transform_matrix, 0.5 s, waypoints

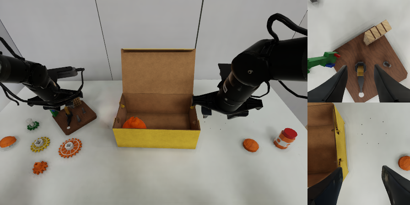R 336 -194 143, 36 -3 -93, -11 -99 -1, 61. L 454 317 71, 40 10 -91, 23 -97 0, 41. Camera 15 -16 491, 73 1 -68, -1 -100 -2
right matrix: 0.928 -0.110 0.356 0.336 -0.106 -0.994 -0.031 -0.194 0.357 -0.009 -0.934 0.143; gripper: 0.061
left matrix: 0.888 0.233 0.397 0.454 0.213 -0.972 0.095 0.317 0.409 0.000 -0.913 0.071; gripper: 0.041

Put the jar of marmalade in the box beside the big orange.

right matrix: 0.835 -0.344 0.429 0.327 -0.308 -0.939 -0.154 -0.329 0.456 -0.003 -0.890 0.129; gripper: 0.062
left matrix: 0.888 0.233 0.396 0.454 0.213 -0.972 0.095 0.317 0.407 0.000 -0.913 0.070; gripper: 0.042
